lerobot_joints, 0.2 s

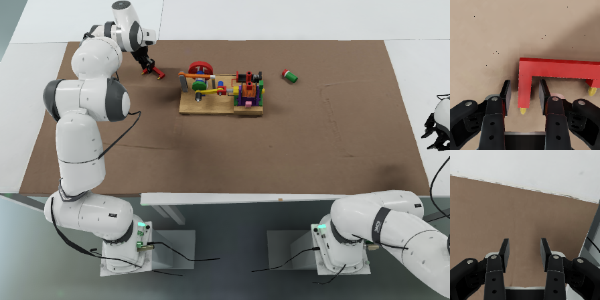R joints 6 -41 -49 -146 -33 113 60, 268 -707 143, 0 -1 -100, -99 -17 0, 42. L joints -15 39 9 -81 -7 121 40, 727 396 17, 0 0 -100, -63 -78 0, 36. Camera -179 1 1049, 42 2 -91, 0 -100 -2
{"right_j1.pos": 5.5, "right_j2.pos": -40.9, "right_j3.pos": -49.0, "right_j4.pos": -146.4, "right_j5.pos": -33.1, "right_j6.pos": 113.0, "right_j7.pos": 60.3, "right_grip.pos": 48, "left_j1.pos": -15.3, "left_j2.pos": 39.4, "left_j3.pos": 8.9, "left_j4.pos": -81.0, "left_j5.pos": -7.1, "left_j6.pos": 121.4, "left_j7.pos": 39.7, "left_grip.pos": 41}

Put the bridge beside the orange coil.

{"right_j1.pos": 5.5, "right_j2.pos": -40.9, "right_j3.pos": -49.0, "right_j4.pos": -146.4, "right_j5.pos": -33.1, "right_j6.pos": 113.0, "right_j7.pos": 60.3, "right_grip.pos": 48, "left_j1.pos": -15.4, "left_j2.pos": 38.8, "left_j3.pos": 8.9, "left_j4.pos": -81.7, "left_j5.pos": -7.1, "left_j6.pos": 121.5, "left_j7.pos": 39.8, "left_grip.pos": 41}
